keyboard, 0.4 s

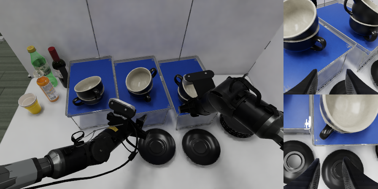R 175 490 327, -2 89 46, 98 -6 17, 29. L -12 524 316, 49 46 74, 85 -6 -52, 36. Camera 732, 0 79 61, 100 0 0

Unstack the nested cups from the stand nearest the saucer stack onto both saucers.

R> a2 r20 w31 k2 e6 j10 L> d56 f11 w15 i1 j1 x1
